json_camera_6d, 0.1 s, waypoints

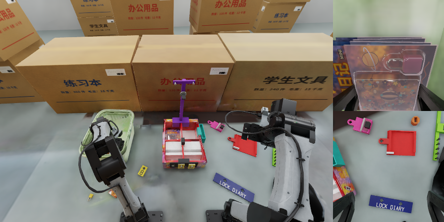R 385 116 604, 18 30 94, 93 25 -26, 92. L -303 236 837, 2 68 73, 100 3 -5, 70. Camera 822, -2 -68 -73
{"right": {"position": [0.385, 0.116, 0.604], "rotation": [0.317, -0.919, 0.234, 0.931, 0.254, -0.262], "gripper": 0.092}, "left": {"position": [-0.303, 0.236, 0.837], "rotation": [0.056, -0.729, 0.682, 0.998, 0.026, -0.054], "gripper": 0.070}}

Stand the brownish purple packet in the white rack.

{"right": {"position": [0.344, 0.117, 0.603], "rotation": [0.269, -0.917, 0.296, 0.961, 0.237, -0.139], "gripper": 0.087}, "left": {"position": [-0.299, 0.242, 0.830], "rotation": [0.056, -0.722, 0.690, 0.998, 0.022, -0.058], "gripper": 0.056}}
